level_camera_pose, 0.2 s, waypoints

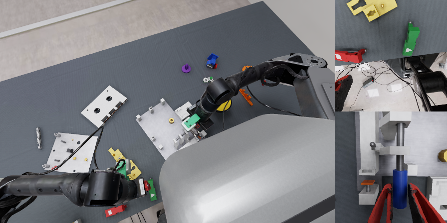R 110 671 205, -25 95 -19, -62 -1 78, 14. L -112 599 -45, 10 99 -9, 96 -8 26, 99. Camera 773, 0 93 38, 100 0 0
R527668301475595481438499578014 L472650239510599491596492526099

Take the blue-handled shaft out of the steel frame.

R530668302478596482438500579011
